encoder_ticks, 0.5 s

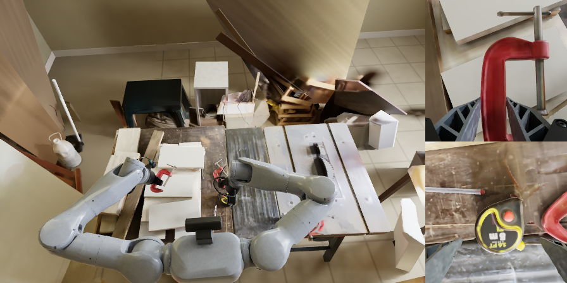R joints 10 -35 -19 -119 46 59 44, 328 -112 71, 1 17 -98, 99 -11 -1, 82. L joints -48 -19 50 -118 -121 59 21, 394 235 140, 30 -17 -94, -48 -88 1, 26. Camera -184 -30 1271, 57 -2 -82, -6 -100 -2
2163,1653,1829,698,2573,2723,2547,82,1504,1835,2612,700,668,2716,2288,26

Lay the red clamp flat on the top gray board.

2208,1642,1780,697,2617,2708,2514,82,921,1740,3348,860,1184,2526,1606,11
